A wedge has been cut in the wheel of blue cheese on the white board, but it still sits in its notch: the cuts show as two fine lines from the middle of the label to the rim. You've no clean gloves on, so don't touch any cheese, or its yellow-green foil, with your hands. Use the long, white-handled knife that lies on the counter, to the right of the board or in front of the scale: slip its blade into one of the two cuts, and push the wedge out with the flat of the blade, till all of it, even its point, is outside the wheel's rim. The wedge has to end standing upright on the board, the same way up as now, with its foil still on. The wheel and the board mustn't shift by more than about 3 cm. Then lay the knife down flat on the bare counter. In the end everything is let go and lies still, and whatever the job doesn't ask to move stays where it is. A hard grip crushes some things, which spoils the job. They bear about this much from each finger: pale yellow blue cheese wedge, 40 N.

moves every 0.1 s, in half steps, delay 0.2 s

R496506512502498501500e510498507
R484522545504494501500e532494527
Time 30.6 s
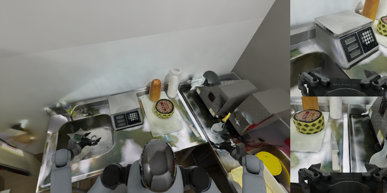C552 R628756349475558577595499531102e617720208 L396756356534558574591498459102e394724215

R466546584508490503500e563486556
R448568610510486507500e583480584
R436588616507486507500e592476606
R433604610504492505500e589472621
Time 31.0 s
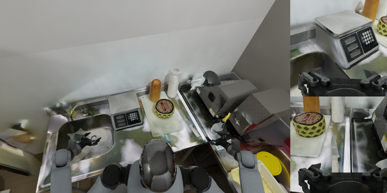C552 R624762361471554579593498536102e624718216 L396756356534558574591498459102e394724215

R438610593502496504500e575468623
R449606567e558470616
R467590540496500499500e540476596
R483558520e522484559
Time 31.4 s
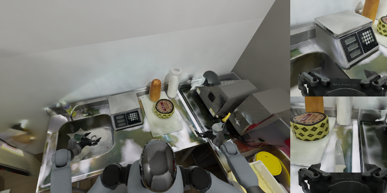C552 R612781383465549580592499540102e640713237 L396756356534558574591498459102e394724215

R494526505e509494526
R502508501
hold
hold
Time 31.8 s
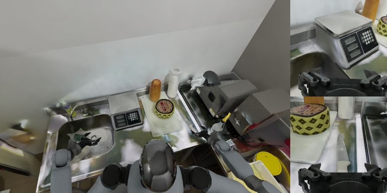C552 R608790387466550579592500540102e645710249 L396756356534558574591498459102e394724215

hold
R498524520497500500469
R494546540497500500469
R494538530497498498478
R497538515497498498482
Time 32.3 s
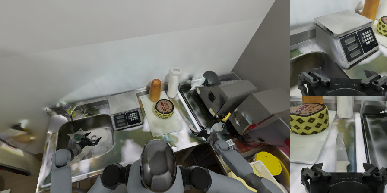C552 R608793390466550579592501539086e646709253 L396756356534558574591498459102e394724215

R496544512497500498487
R495546507497500498491
R498536503
R500526500
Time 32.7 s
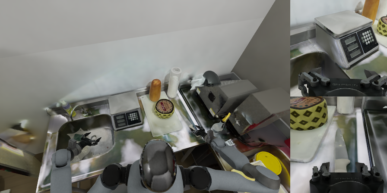C552 R607800394466552579592500540061e648705266 L396756356534558574591498459102e394724215

R501518498
R501508498498500499460
R501504498498500499460
R500500500500500500460
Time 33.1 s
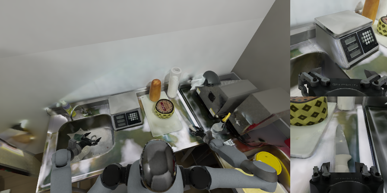C552 R607805394466552578592500540055e649704272 L396756356534558574591498459102e394724215

R499500502500498500460
R499498502500498500460
R500498500500500500460
R499486502
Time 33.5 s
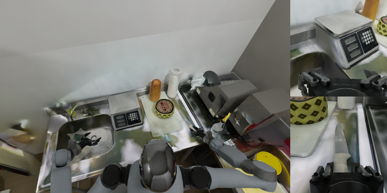C552 R607805394466553578592500540042e649704272 L396756356534558574591498459102e394724215

R499472502502500501490
R495442511508500503490
R492424519511500505490
R486404527513500506490
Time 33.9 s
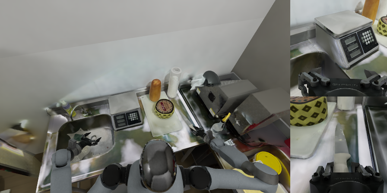C552 R607803394466553578592500540042e649705270 L396756356534558574591498459102e394724215

R485396529513500506490
R489430519509498504490
R494472508
hold
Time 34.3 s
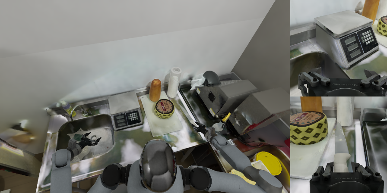C552 R605785398464546582592500540042e648707261 L396756356534558574591498459102e394724215

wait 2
R494492508504496498490e501498506
R479474527510486490490e504492525
R459446552519474479490e507482553
R433416575528460471490e507472578
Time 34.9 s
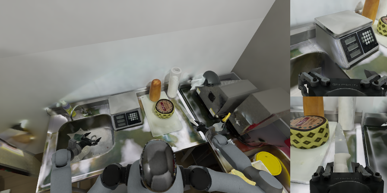C552 R604783400463544582590498543042e648707262 L396756356534558574591498459102e394724215

R410402584534448462490e503462600
R392388585539438454490e495446619
R376382580542430444490e482428627
R367386568543424435490e467418631
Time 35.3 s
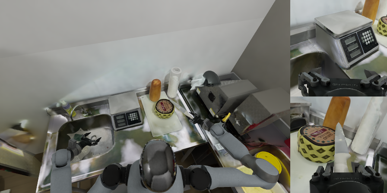C552 R588767413447539575569468565042e648701277 L396756356534558574591498459102e394724215

R367390558545422429490e451406629
R378398549544424423490e434396620
R393410542540428418490e418390607
R411414540539434415490e407388591
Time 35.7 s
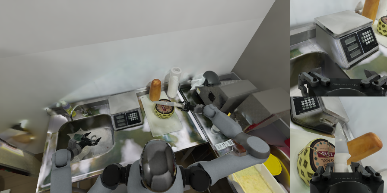C552 R561747424432550553502429570042e641684302 L396756356534558574591498459102e394724215

R431414542538442414490e397392574
R450412543536450418490e394400558
R461408546533458425490e395410542
R472412544530468433490e403424527
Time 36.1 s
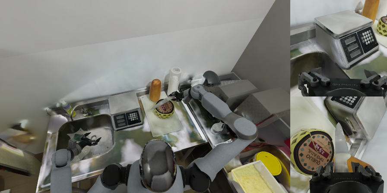C552 R545732431450576541431436535042e623663320 L396756356534558574591498459102e394724215

R476420537524476444490e417440518
R482434526519484459490e437458510
R490456518512492476490e463476504
R497480508504498491490e486490500
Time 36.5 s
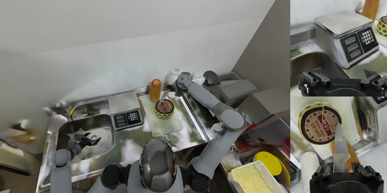C552 R540717438478585548405471507042e605649326 L396756356534558574591498459102e394724215

R500496503
hold
hold
hold
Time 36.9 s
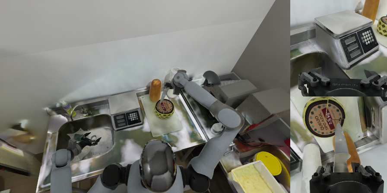C552 R539713439483585550403477504042e601647326 L396756356534558574591498459102e394724215

R499510502
R500520503
R500532503
R502534501501500498490
R502530501
R500524500
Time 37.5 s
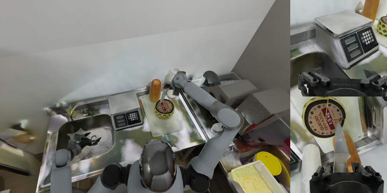C552 R539717440483584551403478504042e601648327 L396756356534558574591498459102e394724215

R502518501
R502516501
R500510500
R500510500
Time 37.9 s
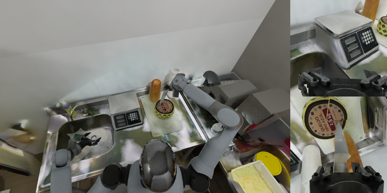C552 R539720440483584551403478504042e602649328 L396756356534558574591498459102e394724215

R502512501500502500490
R502514501
R501514498
R501508498
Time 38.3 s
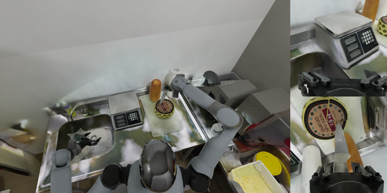C552 R539722441483584551403478505042e602649328 L396756356534558574591498459102e394724215

R500506500
hold
hold
hold
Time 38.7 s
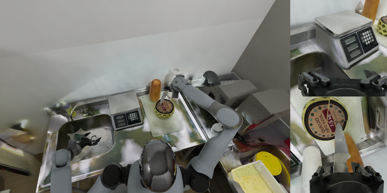C552 R539723440484584551403478505042e602650329 L396756356534558574591498459102e394724215

hold
R500504500
R500508500
R498512499
R498512499
R498512499
R501512498
R501512498
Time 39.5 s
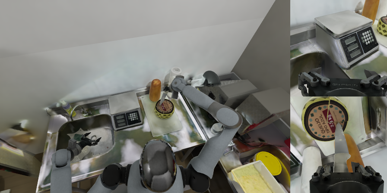C552 R539725441484584551403478505042e602650329 L396756356534558574591498459102e394724215

R500510500
R500506500
hold
hold
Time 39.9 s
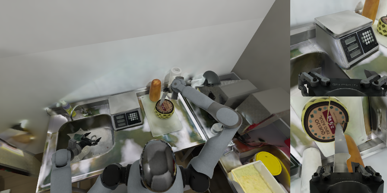C552 R539727440484584551403478505042e602651329 L396756356534558574591498459102e394724215

hold
R500518500
R498538499
R498552499
R498552499
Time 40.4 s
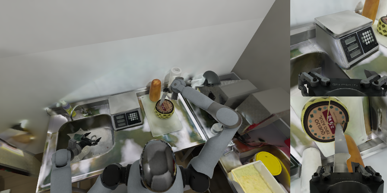C552 R539729441483584552403478505042e603651330 L396756356534558574591498459102e394724215

R498548499
R500544497
R501534498
R500524500
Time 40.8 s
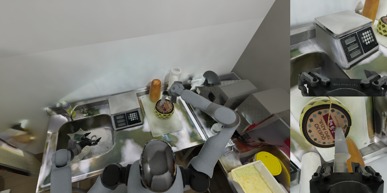C552 R538739440483584551403478505042e603654332 L396756356534558574591498459102e394724215

R497512493488496499490
R496504488476494500490
R496498485474494502490
R494496484477496501490
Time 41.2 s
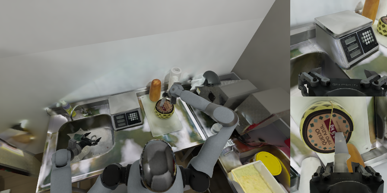C552 R538743439483587546402479504042e602656334 L396756356534558574591498459102e394724215

R491498474482496502490
R489498470487496501490
R489500460490498500490
R488502455490498500490
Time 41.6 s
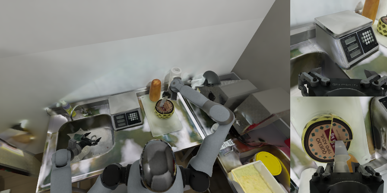C552 R537743435481593532403478505042e599655336 L396756356534558574591498459102e394724215

R484502453492496501490
R486502454493496500490
R487502452493496500490
R487502452494498501490
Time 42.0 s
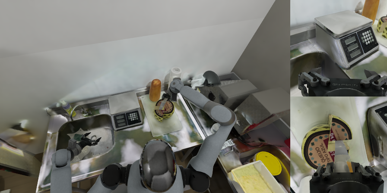C552 R535743427480594527403478505042e599654334 L396756356534558574591498459102e394724215

R489502453494498501490
R487502452493496500490
R486504454e517502490
R488504455e521504488
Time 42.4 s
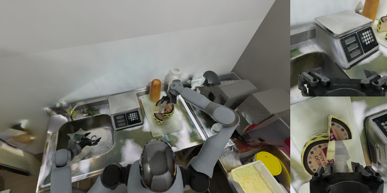C552 R534742420480595524403478505042e601652332 L396756356534558574591498459102e394724215

R488504458
R487502459
R486502464
R488502468
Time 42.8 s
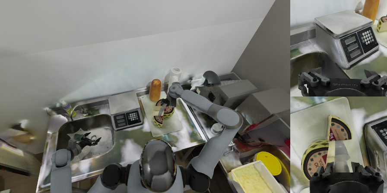C552 R532743412480595523402479505042e604651329 L396756356534558574591498459102e394724215

R489502473
R492500477
R494498491500500500490e512510501
R496494502503500500490e510512502
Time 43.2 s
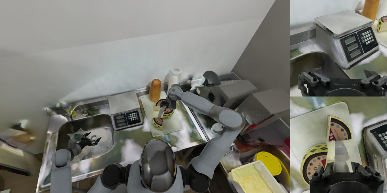C552 R531743408480595523402479505042e605650327 L396756356534558574591498459102e394724215

R493470503506500502490
R497444498509502501490
R497408491512502501490
R497388483514502500490
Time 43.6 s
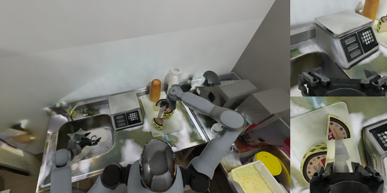C552 R531741408481595524402479505042e606651327 L396756356534558574591498459102e394724215

R493380478517502500490
R494384474516502499490
R495432482510500500490
R498474496e507502493
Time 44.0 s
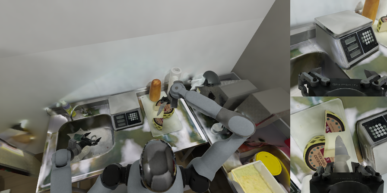C552 R530719404482592534402479505042e608644317 L396756356534558574591498459102e394724215

Re507508505
hold
hold
hold
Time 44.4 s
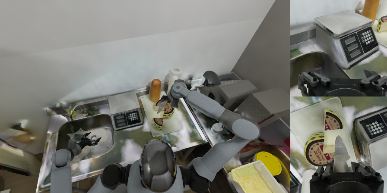C552 R530713403482591537402478504042e609643313 L396756356534558574591498459102e394724215

R503502500498502503490e504502498
R513508499494508513490e520510492
R530518502490516525490e540524484
R548526504486526537490e562538475
R560536505480534550490e576552465
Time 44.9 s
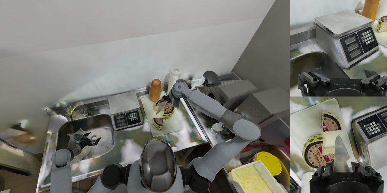C552 R531714403477591536404472508042e612644312 L396756356534558574591498459102e394724215

R569542509478540560490e584566456
R583546514478546567490e589582445
R592550515477552572490e590594434
R599556518475560578490e584606425
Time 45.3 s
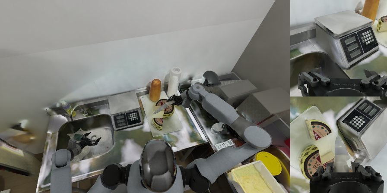C552 R542719405452581533427442535042e627656304 L396756356534558574591498459102e394724215

R609566518476564580490e574616418
R619582515476566580490e563626410
R624598508474568579490e548630407
R623616498472570575490e532630405
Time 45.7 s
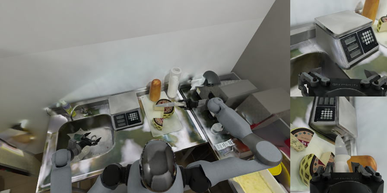C552 R563729410431553549489425565042e642677289 L396756356534558574591498459102e394724215

R618634485471568573490e516626407
R601646470470564567490e501622411
R586652460470560560490e491608415
R559644454472552554490e481598426
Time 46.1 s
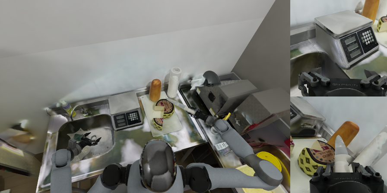C552 R589752410441529575559451565042e648703270 L396756356534558574591498459102e394724215

R540632450474544545490e477584435
R522612452478534536490e477566450
R507584461484524526490e480548462
R500550476491514516490e488528479
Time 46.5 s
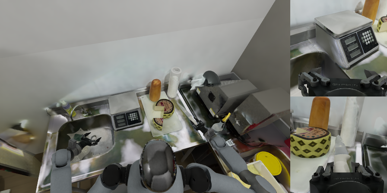C552 R602781402461527588590489543042e645721256 L396756356534558574591498459102e394724215

R497516491497506508490e496512492
hold
hold
hold
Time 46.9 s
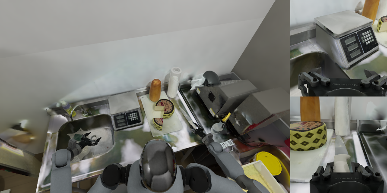C552 R603790397467529590594500535042e643727252 L396756356534558574591498459102e394724215

hold
R499522502496500499490
R500544500491500496490
R503552500489500495490
R502542501491500496490
R503536502492500497490
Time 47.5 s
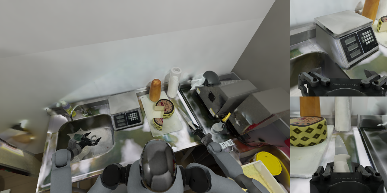C552 R603795397467533588594500535042e643728253 L396756356534558574591498459102e394724215

R504532501
R504526501497500498490
R503526500
R501520498
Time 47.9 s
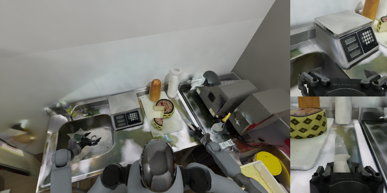C552 R603801398468537587594500535042e642731255 L396756356534558574591498459102e394724215

R502516497
R502510497497500500520
R501506498498500499520
R503504500498500499518
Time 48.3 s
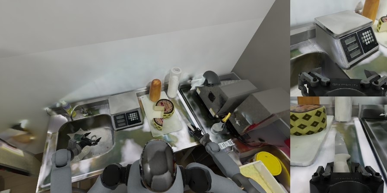C552 R603804398468538587594500535042e642733255 L396756356534558574591498459102e394724215

R501504498500500500506
R501504498
R501504498
hold
